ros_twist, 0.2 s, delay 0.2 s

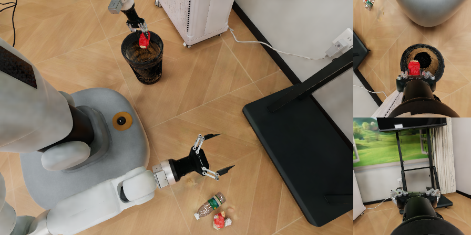R 495 -338 497, 99 -10 -2, -10 -99 -13, 101. L 462 361 321, 19 -16 -97, -70 67 -25, 43. Camera 309 -348 1049, 15 30 -94, 90 -44 0

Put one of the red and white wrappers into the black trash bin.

right_twist: {linear: {x: -0.081, y: -0.151, z: -0.189}, angular: {x: 0.18, y: 0.49, z: -0.10}}
right_gripper: {position: 0.101}
left_twist: {linear: {x: -0.003, y: -0.003, z: -0.077}, angular: {x: 0.00, y: 0.00, z: 0.00}}
left_gripper: {position: 0.002}
